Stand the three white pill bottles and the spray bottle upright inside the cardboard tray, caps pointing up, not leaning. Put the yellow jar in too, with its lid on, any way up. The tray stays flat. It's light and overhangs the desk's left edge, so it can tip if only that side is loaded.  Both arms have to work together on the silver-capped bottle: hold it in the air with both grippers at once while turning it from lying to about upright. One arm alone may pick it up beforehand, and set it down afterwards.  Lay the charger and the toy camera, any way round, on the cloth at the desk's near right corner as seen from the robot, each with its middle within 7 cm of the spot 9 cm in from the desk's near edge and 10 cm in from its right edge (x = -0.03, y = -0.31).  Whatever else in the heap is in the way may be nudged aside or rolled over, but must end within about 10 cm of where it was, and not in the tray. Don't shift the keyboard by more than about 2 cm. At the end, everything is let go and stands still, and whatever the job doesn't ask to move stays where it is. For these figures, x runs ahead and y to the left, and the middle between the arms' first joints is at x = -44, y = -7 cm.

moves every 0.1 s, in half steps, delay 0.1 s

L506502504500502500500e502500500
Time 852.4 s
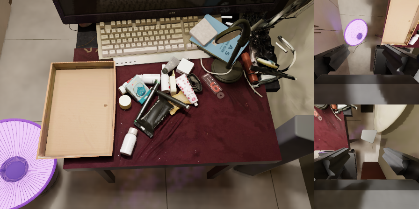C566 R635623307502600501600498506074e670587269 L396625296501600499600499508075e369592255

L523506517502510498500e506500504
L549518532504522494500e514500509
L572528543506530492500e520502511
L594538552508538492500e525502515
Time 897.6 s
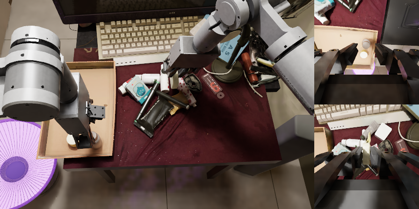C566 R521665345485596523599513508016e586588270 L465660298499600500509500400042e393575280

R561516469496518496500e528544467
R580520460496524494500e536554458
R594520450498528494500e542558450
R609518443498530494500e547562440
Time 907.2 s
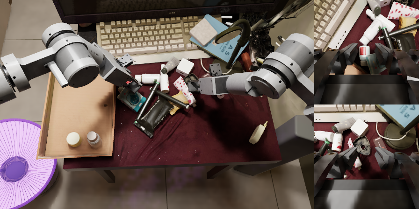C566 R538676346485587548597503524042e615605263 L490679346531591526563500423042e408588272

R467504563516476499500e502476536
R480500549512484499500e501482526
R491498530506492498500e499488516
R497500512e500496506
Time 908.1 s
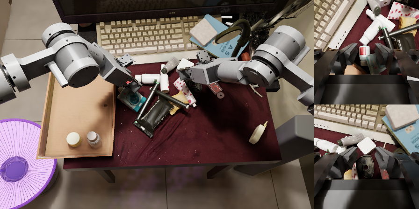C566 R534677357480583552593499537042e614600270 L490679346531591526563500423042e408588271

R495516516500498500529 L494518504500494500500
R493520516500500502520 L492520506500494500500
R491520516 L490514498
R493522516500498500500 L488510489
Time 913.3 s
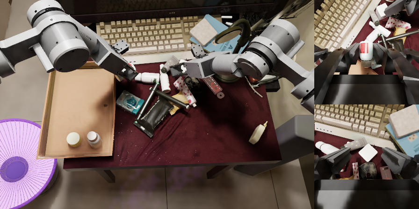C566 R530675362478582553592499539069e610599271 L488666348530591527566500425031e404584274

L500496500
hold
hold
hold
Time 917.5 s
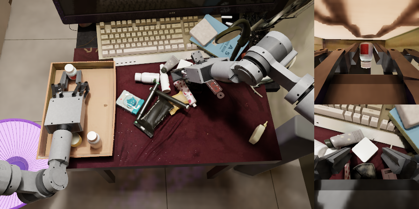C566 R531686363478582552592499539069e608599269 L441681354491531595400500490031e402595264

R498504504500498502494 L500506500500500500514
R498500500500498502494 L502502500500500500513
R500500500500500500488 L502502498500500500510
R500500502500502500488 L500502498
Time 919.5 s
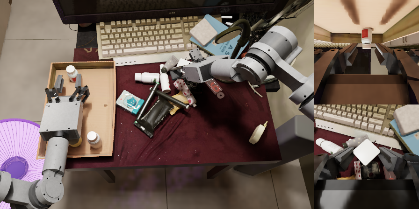C566 R528677358477582552591500541057e610601269 L442673347491532594400500491042e396592266

R495482482 L500474498
R495484482 L500474498
R497482482 L500474498
R497482482 L498476498
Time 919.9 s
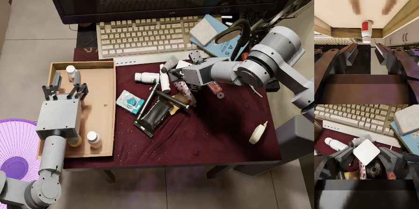C566 R527673355477582552591500541057e611601268 L442668346491532594400500491042e394590267

R498490490 L498486500
hold
hold
hold
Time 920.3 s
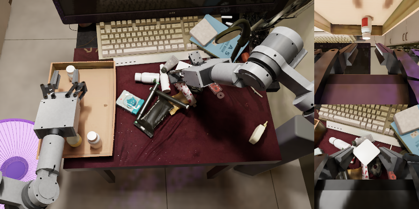C566 R527672353477582552591500541057e614602267 L441666346491532594400500491042e393589268

R508502500500496500500e514502501
R530508495504484500500e554508500
R559516481506470498500e608514497
R584526454506458496500e649510489
R598530420506452496500e673500476
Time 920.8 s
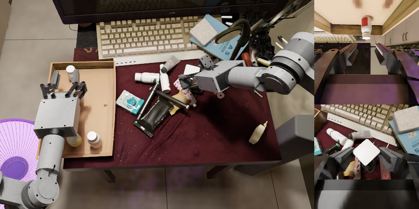C566 R535673350469581550583497556057e628603266 L441666346491532594400500491042e393589268

R609534383504448496500e688486463
R611530355500448496500e682468454
R605524353496456496500e656458455
R582518368494466498500e618458459
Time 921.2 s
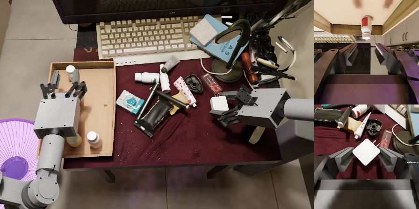C566 R556679324454581537555494583057e663600259 L441666346491532594400500491042e393589268

R556508418494482500500e571470473
R521502469496494500500e527488489
R504500496
hold
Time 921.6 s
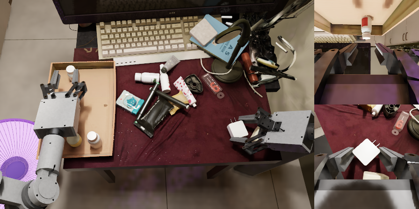C566 R565681309450582528544497590057e677595254 L442666346491532594400500491042e393589268

hold
hold
L502496506500496498500e506500502
L503484526498486490500e518496507
L504472548495472482500e529492513
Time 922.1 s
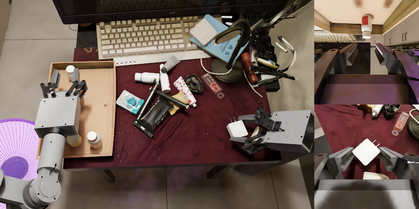C566 R565681309450582528544497590057e677595254 L442664349488532594401503486042e396588269

L507468558489462473500e543488518
L520470555482456461500e551482522
L532480540476454455500e557480523
L553492518468452448500e563480521
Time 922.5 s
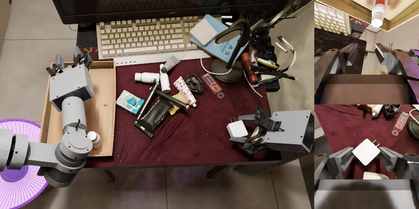C566 R565681309450582528544497590057e677595254 L444658360469549581414523454042e405585273

L578502494463456444500e563478519
L601506473461464444500e559478517
L614504459462472446500e551480512
L610500453466478452500e542484508
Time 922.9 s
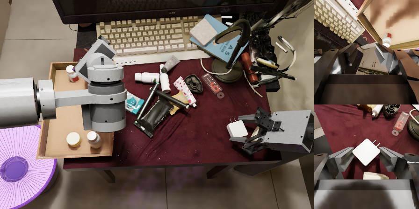C566 R565681309450582528544497590057e677595254 L461660356473577557441534427042e416582276

L592496460472486465500e534488506
L561494473483492477500e522492503
L525496489494498492500e506498500
L504500498
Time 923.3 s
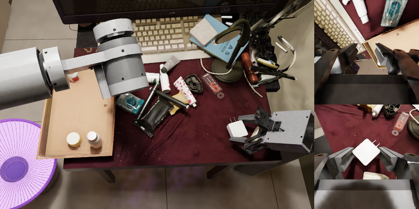C566 R565681309450582528544497590057e677595254 L477659349488590542456533416042e422579278

hold
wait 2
L508514498492496492500e496502498
L530546493477490469500e492508496
L560568491467480442500e486516491
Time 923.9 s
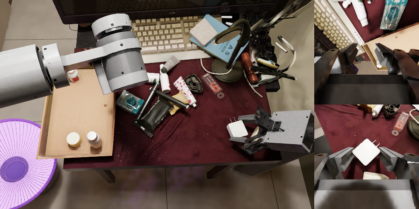C566 R565681309450582528544497590057e677595254 L481663348497594534462530413042e421580277

L574566499463470430500e485520487
L568544511471468435500e490518490
L539520514484476457500e492514492
L516508507493490482500e496506496
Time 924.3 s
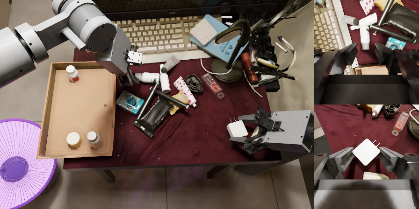C566 R565681309450582528544497590057e677595254 L493672349531593518490522403042e419583275

L502504500
L502500500
hold
hold
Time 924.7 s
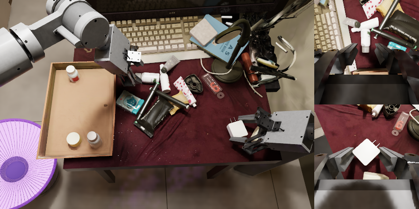C566 R565681309450582528544497590057e677595254 L494674349534592517494520402042e419584275

R500506500 L504510504
R500510500 L508520506
R500512500 L512524507
R500512500 L510524508
R500512500 L510524508500498500500
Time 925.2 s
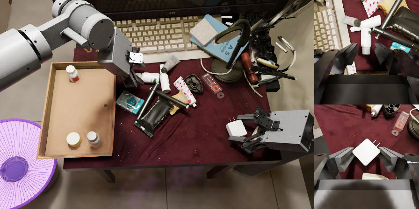C566 R565683310450582528544496590057e677596254 L495679351534592517494520402042e424582275

R500508498 L508516506
R500508500 L508516504
R500510500 L512522505
R500506498 L508516502
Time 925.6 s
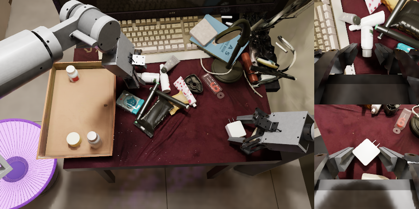C566 R565685310450582528544496589057e676596254 L497683352534592517494521402042e430581275

R500506498 L508510500
R500508500 L506510502
R500504500500500500514 L504506502500500500495
R500502500500500500512 L502500500500500500495
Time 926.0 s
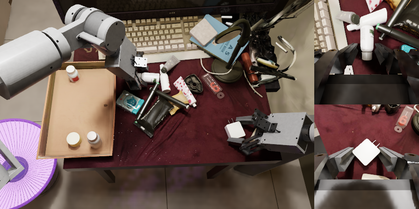C566 R565686309450582528544496589058e676596254 L498685353534592517494521402042e434579275

R500500500500500500509 L502498500500500500491
L500500500500500500491
L500500500500500500491
L500500500500500500491
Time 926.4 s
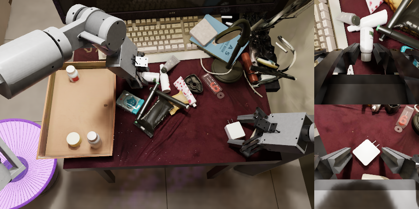C566 R565686310450582528544496590068e676596254 L498685353534592517494521402034e434579275

L500500500500500500495
L500500500500500500495
R500488500 L498492500500500500495
R500476500 L496484500500500500505
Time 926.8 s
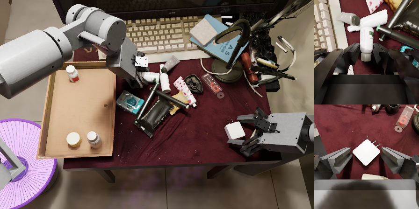C566 R564685309450582528544497590068e676596254 L499684353535592517494521402033e433579275

R500474500 L494482500
R502482502 L496488500
R500488502 L496484500
R500490500 L496476500e470496509
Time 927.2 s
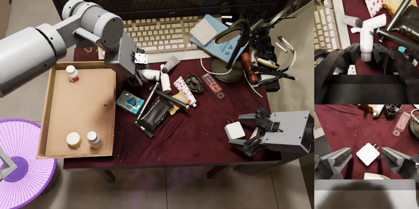C566 R564681309450582528544497590068e677595254 L498680353535592517495521402033e429580276

R500492500 L498472502e469494511
R502494500 L496474500
R500492500 L496476500
R500492500 L496480502
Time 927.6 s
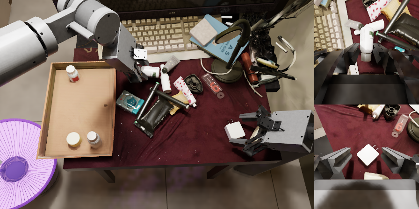C566 R564679308450582528544497590068e677595255 L498674353535592517494521402033e425579277

R500494502 L498482502
R502496502 L500484500
R500496500 L498486500
R500496500 L498486500
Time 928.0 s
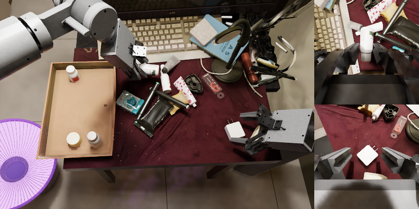C566 R564678309450582528544497590068e677595255 L497671352535592517494520402033e423579278

R500496500 L498486500
L498492502
R500492500 L498486502
R500484500 L498476500
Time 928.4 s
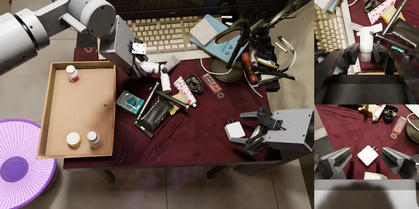C566 R564678308450582528544497590068e678594255 L497669352535592517494520402033e421578278

R500482502 L498472500
R502484502 L496476502
R500492500 L498488502
hold
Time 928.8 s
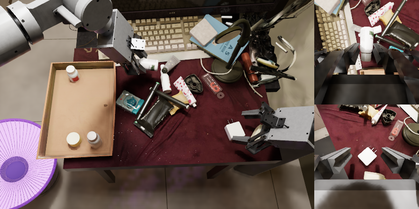C566 R564674309450582528544497590068e678593256 L497665352534592517494520402033e419578279

hold
hold
L494504498502502506500e498502498
L474514491509508522500e502504496
L455520486520514541500e504508492
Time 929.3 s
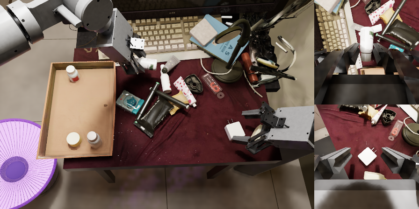C566 R565674309450582528544497590068e678593256 L495665353531593518492522403033e420578279

L446514490530518551500e508510490
L448500496537520556500e513512489
L464480500542520550500e515512489
L484468501542518540500e513512489
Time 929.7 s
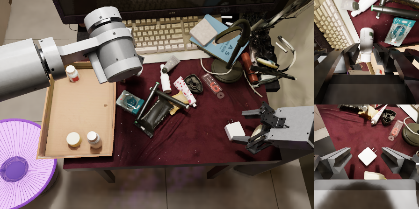C566 R565674309450582528544497590068e678593256 L483665351496590543466539414033e422579277

L498464498537516530500e512510491
L506474496523512517500e508506494
L504492498508504506500e504502498
hold
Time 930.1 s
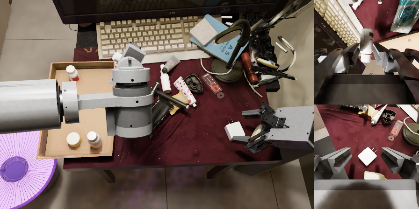C566 R565674309450582528544497590068e678593256 L484660351488580558453547425033e424581276

hold
hold
hold
L494496508504502502500e494500502
L479488527514506509500e484498503
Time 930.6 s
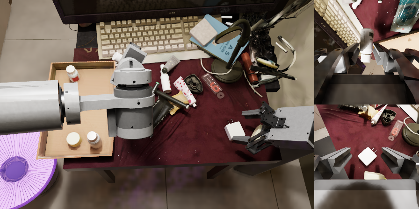C566 R565674309450582528544497590068e678593256 L483660351487580559453547426033e424581276

L464476550523514517500e474498507
L453466564533522524500e462496508
L447460570541528530500e450494510
L451460560542534536500e446492510
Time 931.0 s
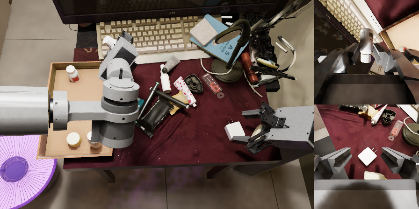C566 R565674309450582528544497590068e678593256 L474652365486560578434553447033e416580277

L462466542542542540500e440492507
L471484519538548542500e432492505
L476508491530552543500e432490503
L480532463524554543500e432490501
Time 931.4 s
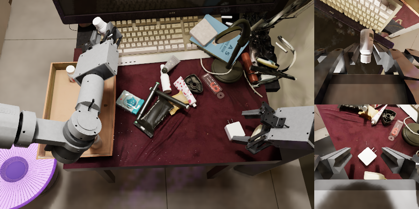C566 R565674309450582528544497590068e678593256 L468649369503533594408538490033e403578279

L477552443514550539500e436490497
L471568425508550538500e438490495
L468572418503544532500e444492493
L466568420499534526500e454494492
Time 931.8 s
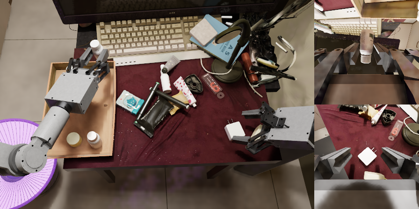C566 R565674309450582528544497590068e678593256 L463660357526530592404514523033e392576278

L469554435497526518500e468496495
L480532461498514510500e480496497
L493512486500504504500e494500498
L500502496
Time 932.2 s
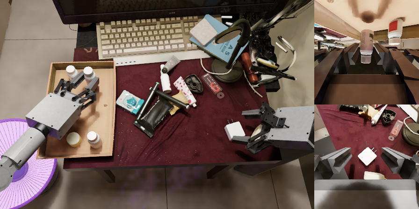C566 R565674309450582528544497590068e678593256 L458670345537536586408503538033e385576277

hold
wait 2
R496500510500502500500e494502502
R482504539500512502500e473512513
R463506572498522502500e441522527
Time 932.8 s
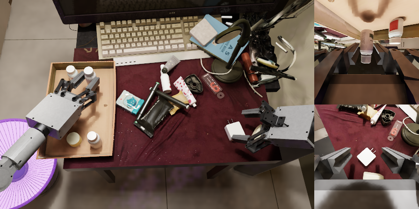C566 R563675312451582530548497588068e673595258 L458670345537536586408503539033e385576277

R445504600496530502500e410528540
R429502613494538502500e384528549
R415498612492544502500e361520552
R403494604488548503500e344510551
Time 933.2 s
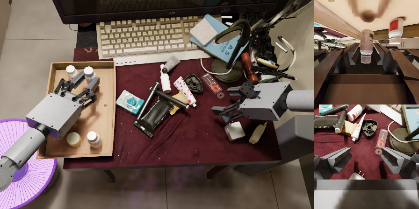C566 R552676333458583538568501573068e656599265 L458670345537536586408503539033e385576277

R398490585486548503500e336498545
R397486561486546501500e332484536
R400484535486542497500e337472527
R409482512488538495500e351466513
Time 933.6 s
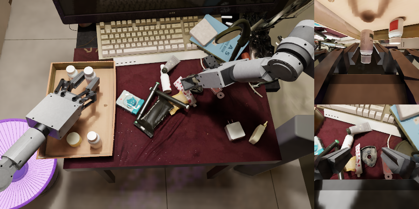C566 R531674350475587541592508539068e619597274 L458670345537536586408503539033e385576277

R420482494490532496500e370462504
R437484485492526496500e394464497
R453484484496518496500e422472494
R473492487498510496500e452482494
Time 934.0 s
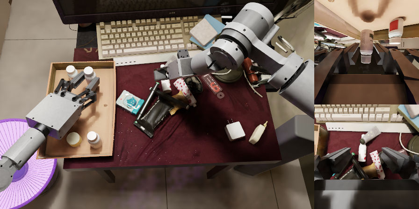C566 R518672348485590540598507520068e598591275 L458670345537536586408503539033e385576277

R490496494e482492497
R496498498
hold
hold
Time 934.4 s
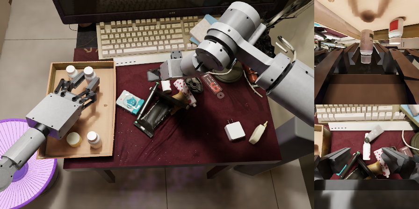C566 R516671347488591540598506517068e592589274 L458670345537536586408503539033e385576277

hold
R500508508500502500495 L500508500
R497518512500500500495 L500518498
R495520516500494500491 L500520498
R495520516500488500491 L500518498498500498500
R495518514500488500491 L500514498
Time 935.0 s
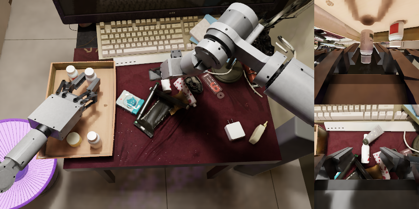C566 R516675350487591540598506519059e591588274 L458672345537535586408504538033e386577276

R495520512500496500491 L500508498
R495524512500500502491 L500506498
R494524510500498502491 L500504500
R496524510500500500495e472490491 L500504500
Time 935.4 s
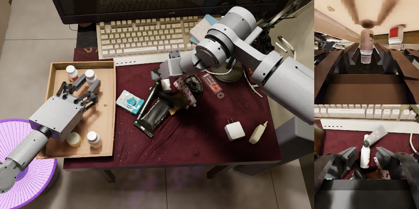C566 R515680353485591539597506523042e588587274 L458674345537535586408504538033e387579276

R494524510e466486490
R492524510 L500504500
R494516508
R496506494 L500504498
